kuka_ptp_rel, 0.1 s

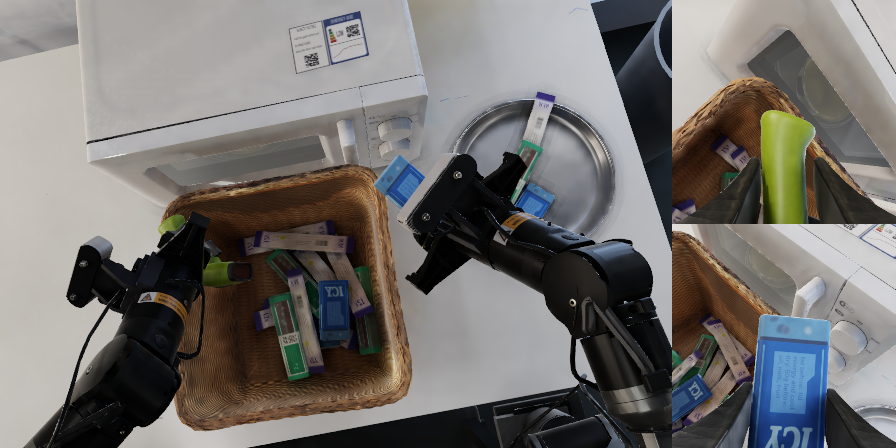R joints 5 68 -60 31 50 -47, 301 -166 286, 55 45 -70, 66 -75 3, 43. L joints -43 80 -66 37 55 -114, 309 116 256, 67 -3 -74, 57 -62 54, 31. Camera 158 -104 889, 22 6 -97, -16 -98 -10

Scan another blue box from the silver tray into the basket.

R: PTP_REL {A1 5.50, A2 0.00, A3 0.17, A4 -6.04, A5 -3.34, A6 10.23}
R: GRIP(39.9)
L: GRIP(0.0)
